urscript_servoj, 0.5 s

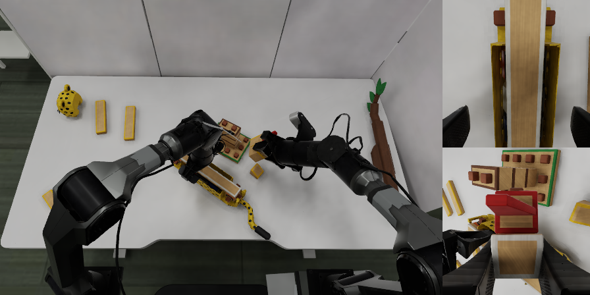R joints 16 89 -51 51 34 6, 326 -116 170, 38 57 -73, -31 -67 -68, 31. L joints -43 116 -90 6 69 -101, 305 47 107, 3 7 -100, 83 -56 -1, 84. Camera 4 -2 856, 43 -1 -90, 2 -100 2
servoj([0.2758, 1.5545, -0.8826, 0.8884, 0.5976, 0.1009]) # right
rq_move(176) # right
servoj([-0.7571, 2.0286, -1.5719, 0.1042, 1.2034, -1.7575]) # left
rq_move(38) # left

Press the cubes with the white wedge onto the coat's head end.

servoj([0.1715, 1.5393, -0.8985, 1.0368, 0.7351, 0.3500]) # right
rq_move(255) # right
rq_move(35) # left
